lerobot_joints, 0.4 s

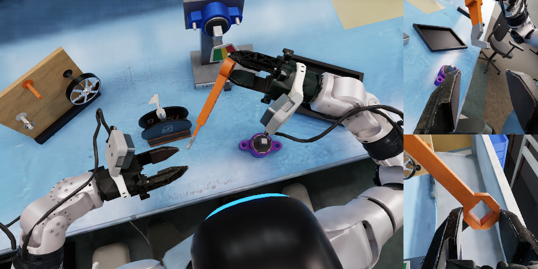R joints -31 -71 5 -25 11 -18 24, 288 -57 332, 48 87 6, 14 -14 98, 33. L joints -11 62 19 -36 -100 58 -32, 181 61 240, 15 -97 -16, -83 -22 51, 42. Camera 80 40 720, 27 -6 -96, -23 -97 0
{"right_j1.pos": -31.2, "right_j2.pos": -70.9, "right_j3.pos": 5.0, "right_j4.pos": -25.2, "right_j5.pos": 10.6, "right_j6.pos": -18.2, "right_j7.pos": 24.3, "right_grip.pos": 40, "left_j1.pos": -11.1, "left_j2.pos": 61.9, "left_j3.pos": 19.0, "left_j4.pos": -36.1, "left_j5.pos": -99.7, "left_j6.pos": 58.0, "left_j7.pos": -31.9, "left_grip.pos": 51}

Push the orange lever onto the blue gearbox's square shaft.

{"right_j1.pos": -32.8, "right_j2.pos": -62.4, "right_j3.pos": 13.9, "right_j4.pos": -33.3, "right_j5.pos": 2.8, "right_j6.pos": 9.0, "right_j7.pos": 13.0, "right_grip.pos": 0, "left_j1.pos": -2.4, "left_j2.pos": 52.3, "left_j3.pos": 21.5, "left_j4.pos": -43.6, "left_j5.pos": -75.9, "left_j6.pos": 52.4, "left_j7.pos": -28.7, "left_grip.pos": 51}
